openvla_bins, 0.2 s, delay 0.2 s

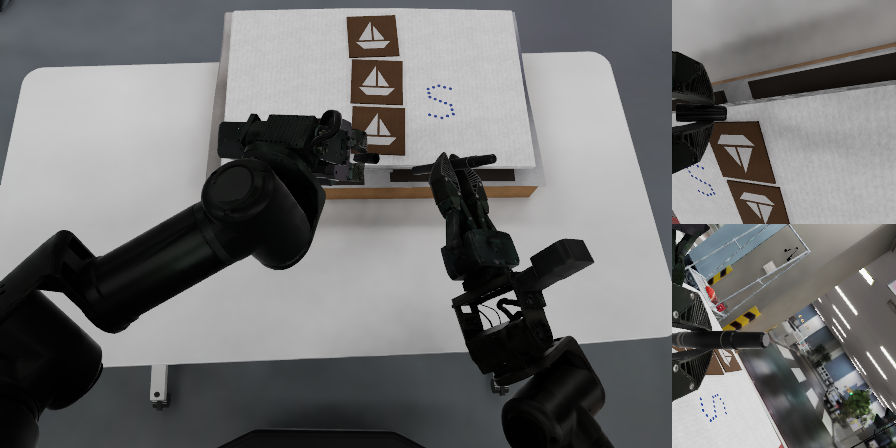R 154 -85 709, -20 -90 39, 82 7 56, 15. L 41 -103 805, 40 -4 92, 9 -99 -8, 16. Camera 867, 1 -36 -93

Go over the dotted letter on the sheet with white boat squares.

125 130 130 129 127 130 0 132 134 126 124 132 125 0
